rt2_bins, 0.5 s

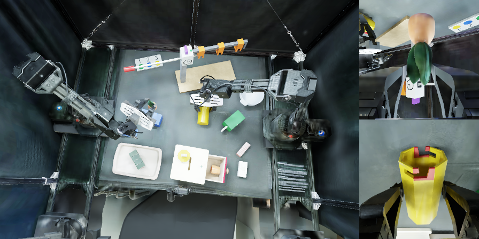R 69 -79 29, -12 0 -99, -3 -100 0, 52. L 29 161 201, 73 -37 -58, 48 87 4, 30. Camera -275 21 1054, 27 2 -96, 7 -100 0

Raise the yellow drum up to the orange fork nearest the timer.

0 131 131 155 137 122 136 211 128 128 128 128 128 128 255
